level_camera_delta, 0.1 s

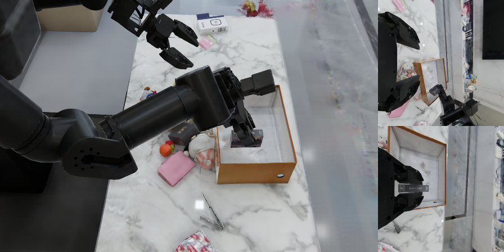R 173 773 548, 51 86 2, 2 1 -100, 23. L 26 691 774, 80 58 -16, -18 -2 -98, 82. Camera 911, 0 80 60, 100 0 0

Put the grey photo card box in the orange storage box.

R497557494497500501487
